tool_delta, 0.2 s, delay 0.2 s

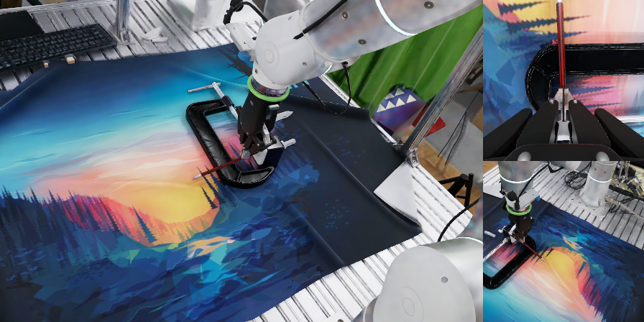R 182 748 745, 0 100 0, -44 0 90, 0. Camera 815, 16 71 68, 97 -22 0

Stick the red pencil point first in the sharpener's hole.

R497499500500500501528
